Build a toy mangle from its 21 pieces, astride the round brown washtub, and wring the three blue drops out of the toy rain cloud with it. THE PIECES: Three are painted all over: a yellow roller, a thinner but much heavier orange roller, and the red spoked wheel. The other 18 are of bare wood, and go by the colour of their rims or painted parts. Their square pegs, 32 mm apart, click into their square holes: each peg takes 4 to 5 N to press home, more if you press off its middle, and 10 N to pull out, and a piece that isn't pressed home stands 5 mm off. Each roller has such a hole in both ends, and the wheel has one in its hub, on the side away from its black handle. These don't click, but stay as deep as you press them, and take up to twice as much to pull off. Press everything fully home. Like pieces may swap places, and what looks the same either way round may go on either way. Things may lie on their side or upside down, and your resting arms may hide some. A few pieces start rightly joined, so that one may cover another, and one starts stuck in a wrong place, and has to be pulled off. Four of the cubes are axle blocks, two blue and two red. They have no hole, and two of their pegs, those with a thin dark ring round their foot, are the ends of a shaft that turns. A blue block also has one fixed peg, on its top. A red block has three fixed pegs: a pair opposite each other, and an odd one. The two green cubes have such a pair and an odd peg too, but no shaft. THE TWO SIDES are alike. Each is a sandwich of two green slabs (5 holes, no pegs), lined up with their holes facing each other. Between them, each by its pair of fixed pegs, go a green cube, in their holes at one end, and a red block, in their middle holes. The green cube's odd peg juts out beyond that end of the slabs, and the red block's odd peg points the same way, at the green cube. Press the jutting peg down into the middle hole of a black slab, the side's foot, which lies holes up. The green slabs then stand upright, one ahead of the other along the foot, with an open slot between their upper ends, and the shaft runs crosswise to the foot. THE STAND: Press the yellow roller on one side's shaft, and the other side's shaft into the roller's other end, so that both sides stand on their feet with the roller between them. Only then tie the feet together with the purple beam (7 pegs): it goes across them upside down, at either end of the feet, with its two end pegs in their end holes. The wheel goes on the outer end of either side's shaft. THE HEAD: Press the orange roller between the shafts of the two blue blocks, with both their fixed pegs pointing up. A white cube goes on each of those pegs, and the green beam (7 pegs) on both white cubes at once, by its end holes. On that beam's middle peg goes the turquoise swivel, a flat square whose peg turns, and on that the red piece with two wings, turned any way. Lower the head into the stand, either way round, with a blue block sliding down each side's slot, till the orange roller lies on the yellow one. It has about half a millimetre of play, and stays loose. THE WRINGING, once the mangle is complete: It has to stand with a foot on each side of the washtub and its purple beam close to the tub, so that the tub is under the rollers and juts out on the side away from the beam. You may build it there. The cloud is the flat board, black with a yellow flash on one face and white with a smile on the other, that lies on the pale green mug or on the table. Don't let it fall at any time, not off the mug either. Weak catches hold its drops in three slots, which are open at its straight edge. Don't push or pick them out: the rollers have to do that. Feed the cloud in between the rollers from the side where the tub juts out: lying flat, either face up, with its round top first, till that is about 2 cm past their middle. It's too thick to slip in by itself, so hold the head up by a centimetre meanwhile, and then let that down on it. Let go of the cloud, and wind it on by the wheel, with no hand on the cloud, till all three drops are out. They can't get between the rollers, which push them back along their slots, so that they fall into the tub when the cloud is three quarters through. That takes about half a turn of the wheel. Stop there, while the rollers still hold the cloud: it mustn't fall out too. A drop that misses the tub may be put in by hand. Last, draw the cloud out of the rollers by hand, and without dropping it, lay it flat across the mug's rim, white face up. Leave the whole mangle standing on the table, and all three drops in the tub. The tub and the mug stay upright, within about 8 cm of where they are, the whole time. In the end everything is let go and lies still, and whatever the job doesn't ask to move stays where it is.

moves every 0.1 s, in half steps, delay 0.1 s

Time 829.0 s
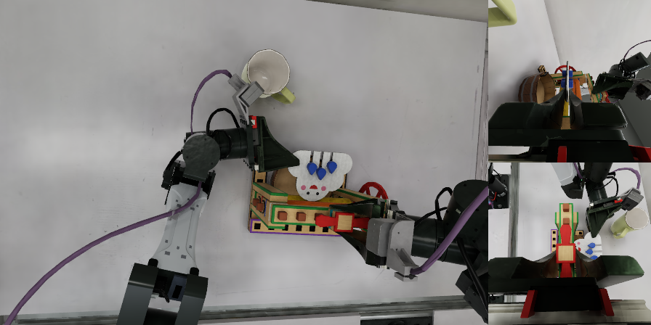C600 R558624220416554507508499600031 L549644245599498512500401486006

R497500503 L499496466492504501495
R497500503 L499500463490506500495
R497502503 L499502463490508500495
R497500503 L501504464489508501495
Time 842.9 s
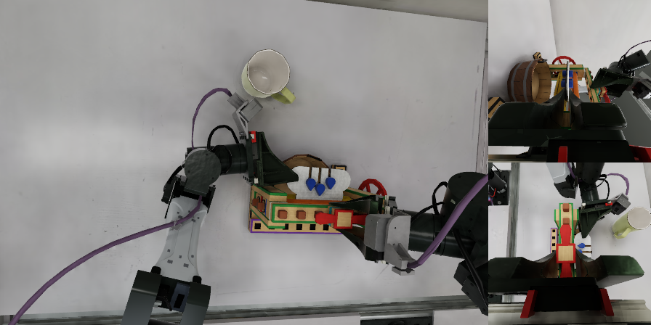C600 R558626221416555505505500600031 L550646238600500509500400499005

R503518497494502498490
R501518496494502498490
R501518496493502496490
R503518497493502496490
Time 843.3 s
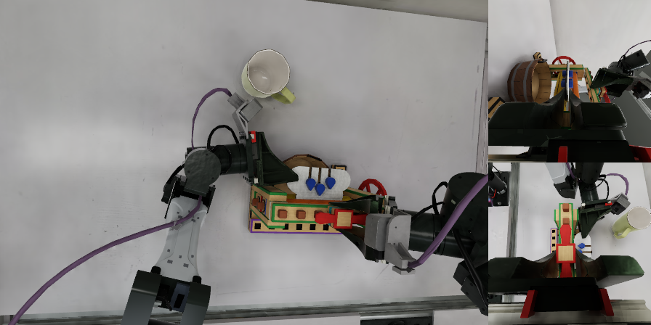C600 R558626221416554505506500600031 L550646238600500509500400499005

R500516497494502498517
R500514497496502499517
R498508499497500500514
R498504490494498501500
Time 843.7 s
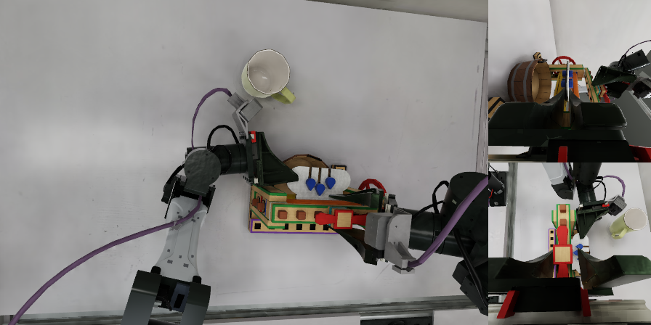C600 R558626222416553507506498600047 L550646238600500509500400499005

R504500485492498501500
R509496486490500500500
R521486484491500498500
R532476483491500498500
R549464478490498497500
R559450476494498495500
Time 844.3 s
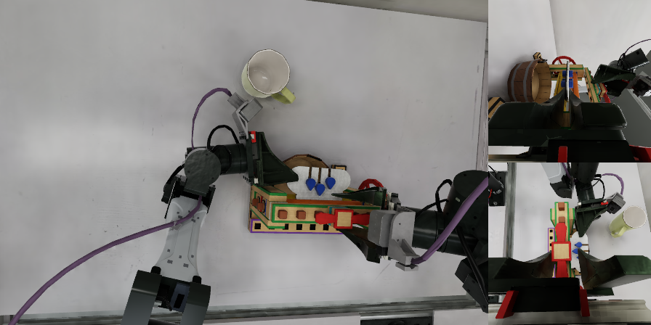C600 R560626223416554507508499600047 L550646238600500509500400499005

R569446469495496493500
R576448464496494492500
R585454459497494487500
R586462446494494485500
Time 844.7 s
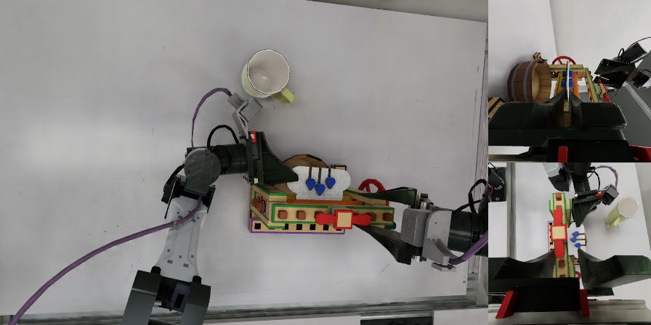C600 R570620224418557509510499600047 L550646238600500509500400499005

R585480430490492481500
R589492426488492477500
R578494430488492477500
R577506431489492478489
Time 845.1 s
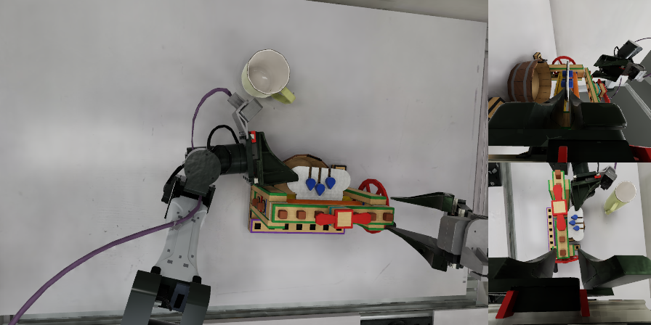C600 R584619221423563510510497599047 L550646238600500509500400499005

R573514430488492480489
R580524428488492480492
R575544427486492486500
R566560425484492492500
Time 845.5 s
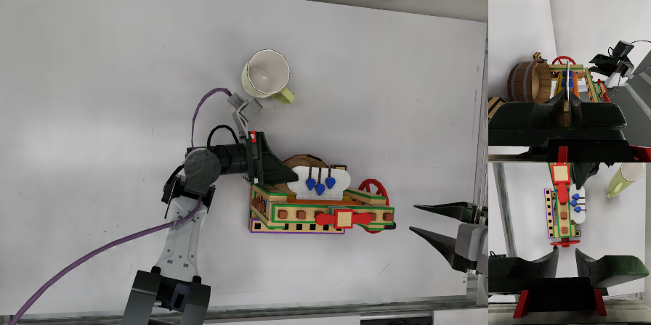C600 R596621219429570511510494599036 L550646238600500509500400499005

R551560431484492497500
R537560440488490508500
R523552449492490516500
R513546456495490522500
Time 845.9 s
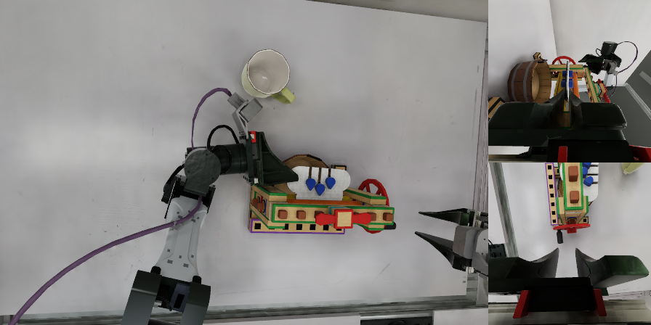C600 R607633213432572508510499600036 L550646238600500509500400499005

R495534465497492529500
R483524470497492532500
R476520473496494530500
R475516474493494528500
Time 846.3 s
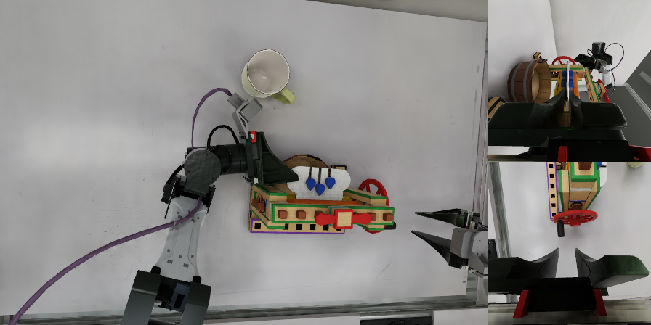C600 R611640211427568509508496600036 L550646238600500509500400499005

R475512474490496525500
R473510476487496523500
R473510473487498523500
R472512472485498521500
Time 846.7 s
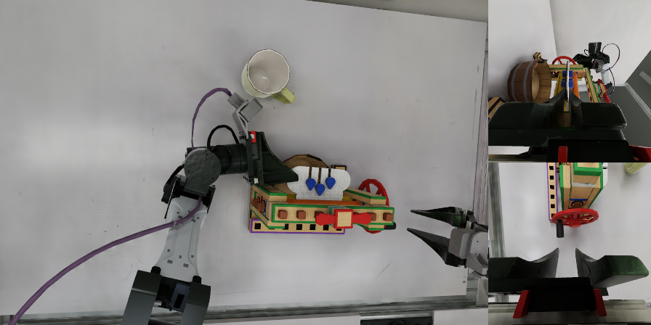C600 R610643212424565510507493600036 L550646238600500509500400499005

R473508470484498520500
R472504472485498519500
R472502472483498517500
R471500469483498517500
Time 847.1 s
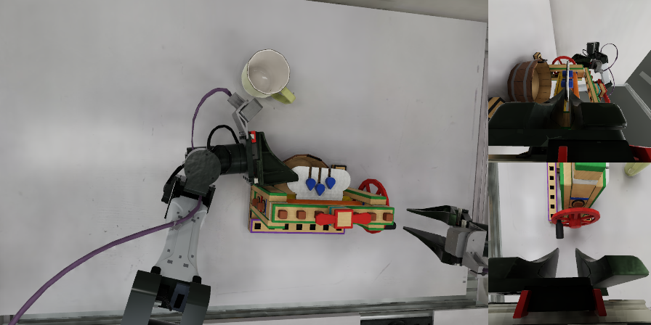C600 R610645212423563510506493600036 L550646238600500509500400499005

R473496467482498516500
R473496467482498516500
R473496467482498516500
R473496467482498516500
R473496467482498516500
R471496466480498518500
R472496464480498518500
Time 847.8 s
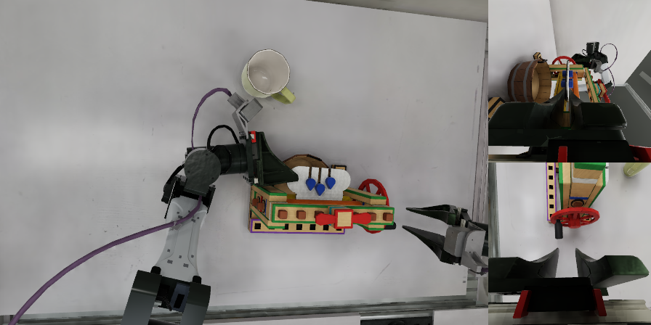C600 R610645212423563510506492599036 L550646238600500509500400499005

R477496465480498515500
R478496467481498513500
R478496467481498513500
R480494468480498512500
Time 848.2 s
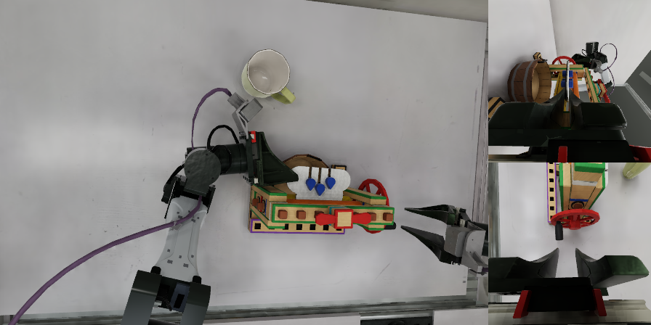C600 R609645212422561510506492599036 L550646238600500509500400499005

R481496466481498510500
R481496466481498510500
R481494466483498512500
R483494468483498512500
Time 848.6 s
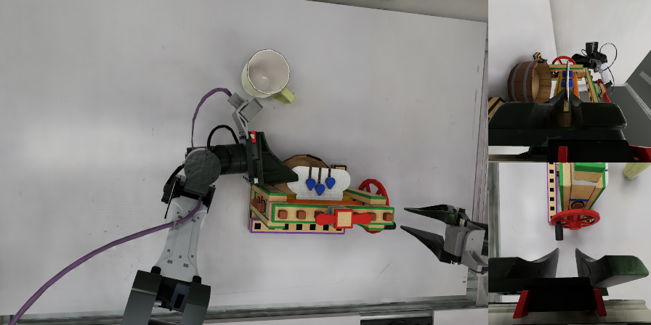C600 R609646212421561510506493600036 L550646238600500509500400499005

R481494466483498512500
R481494466481498510500
R481494466481498510500 L498502499500500500518
R481494466481498510500 L498502499500500500518
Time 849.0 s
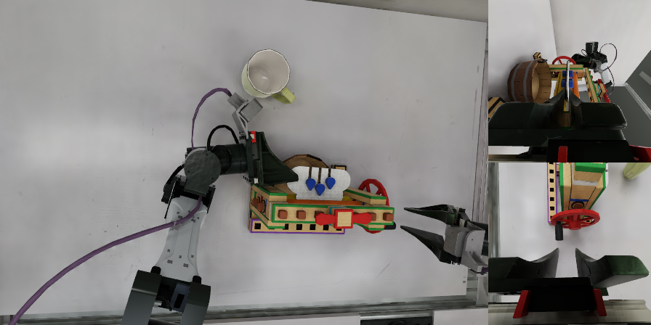C600 R609646212421561510506492600036 L549646237600500509500400499006

R481494466481498510500 L500502500500500500516
R481494466481498510500 L501486506
R481494466481498510500 L502476507
R484494469482500509500 L502474507
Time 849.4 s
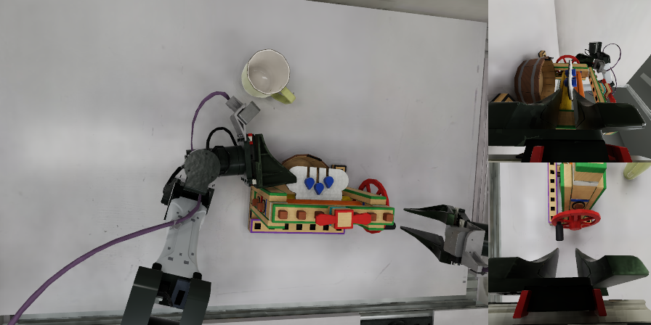C600 R608646212421561509506493600036 L549650237600502509502400500022

R486494473485500509500 L502474507
R488496480489500507500 L502474507
R491496482491500505500 L502474507
R493498484492500504500 L502474507
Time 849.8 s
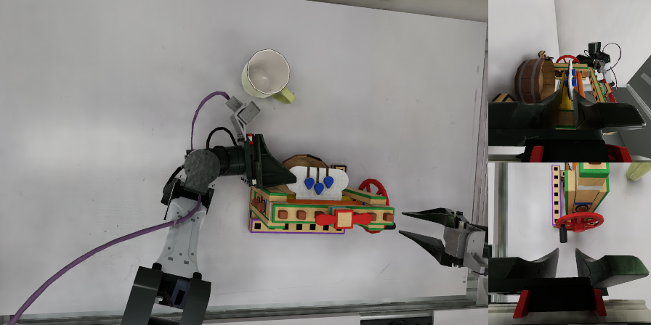C600 R607645210419559507506497600036 L549650237600502509502400500022

R494498485492500504500 L502476507
R494500485493500502500 L502476507505500497500
R494500485493500502500 L502478507505500497500
R494500485492498501500 L502482504505500497500
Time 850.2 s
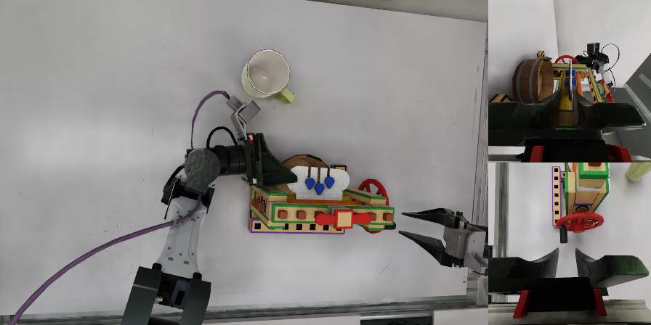C600 R607645210419558507506497600036 L549649237600502509502400501022

R496498486493500502500 L502482504505500497500
R495498488493500502500 L502484504507500498500
R495498488493500502500 L502486504507500498500
R495498488493500502500 L502486504507500498500
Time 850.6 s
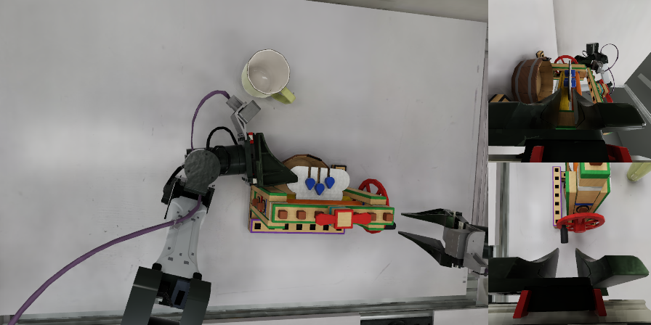C600 R607645210419558507506498600036 L549648237600501509501400501022

R496498489493500502500 L502486504507500498500
R496498489493500502500 L502486504507500498500
R495498488493500502500 L502486504507500498500
R495498488493500502500 L500486503507500498500
R495498488493500502500 L500488503
R496498489493500502500 L500490503
R496498489493500502500 L499492502
R496498489494500501500 L500492500
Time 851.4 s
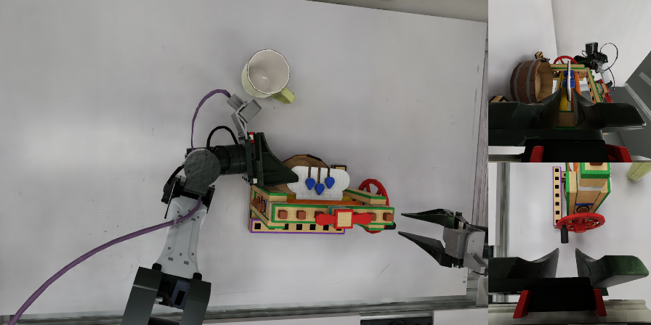C600 R607645209419558506506498600036 L549647237600500509500400500022

R496498489 L500494500
R496498492 L500494500
R496498492 L500494500
R498498490 L500494500
R498498490 L500494500
R498498490 L500494500
R498498490 L500494500
R498498490 L500494500
R496498492 L500494500
R498498493 L500494500
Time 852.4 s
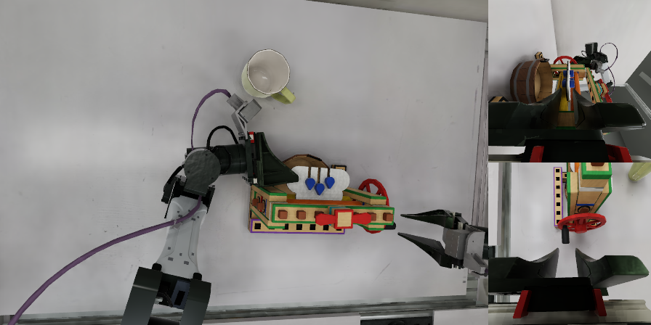C600 R607645209419558506506499600036 L549647237600500509500400499022

R498498496 L500494500
L500496500
L500496500
L500496500
R497500497 L490496500
R494500498 L483496499
R486502499 L460496498
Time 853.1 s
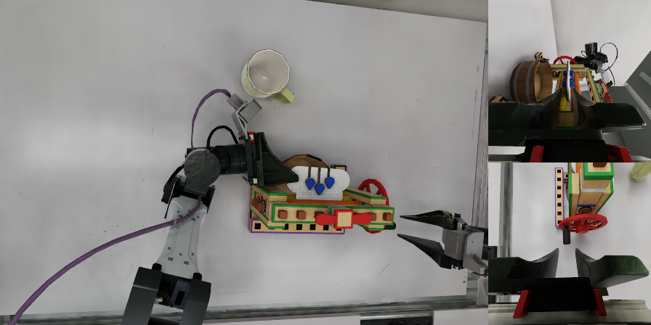C600 R606645208419558505506500600036 L549647237600500510500400499022

R480504502 L440498495502500501500
R475504505503500500500 L434496495508502506500
R476500511506500499500 L438494493515502510500
R476496517508502499500 L458494494520506511500
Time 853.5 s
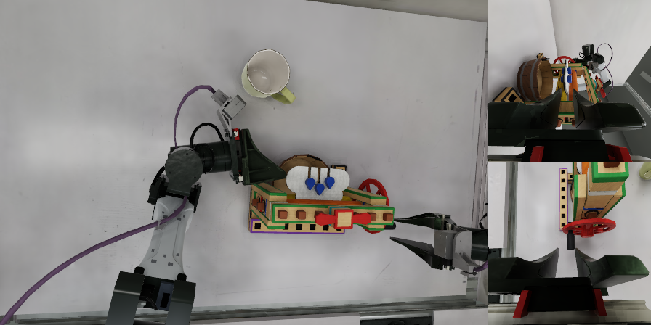C600 R603647206418558501504504600036 L541645240599500512500400495022

R476496517510502500500 L472498493520506514500
R480494515510502500500 L479506494517506514500
R485492516510502500500 L482508500516504515500
R492490516510504500500 L482502506519504515500
